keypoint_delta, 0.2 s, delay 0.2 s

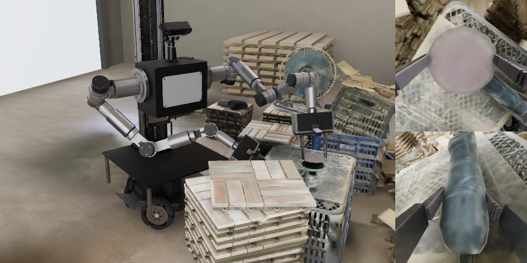R 313 737 1535, 82 50 -27, -48 35 -81, 50. L 471 629 1444, 7 95 -30, -99 1 -17, 88. Base. Camera 1153, 0 34 94, 100 0 0

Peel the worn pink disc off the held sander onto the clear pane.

R500501499520484534479516467 L498495509511499502488499496 B500500500
